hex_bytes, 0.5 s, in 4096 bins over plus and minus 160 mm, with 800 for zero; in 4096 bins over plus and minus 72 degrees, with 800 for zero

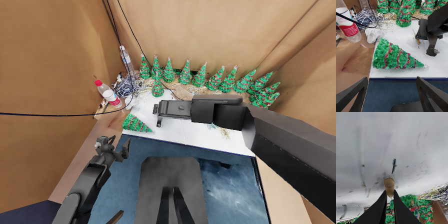R -52 573 347, -14 82 55, -97 -22 8, 10. L -225 461 113, 14 47 87, 99 0 -16, 77. Base. Camera 589, 0 87 50, 100 0 0

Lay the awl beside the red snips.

7326255D7832814831F36800800800800800800398800801804
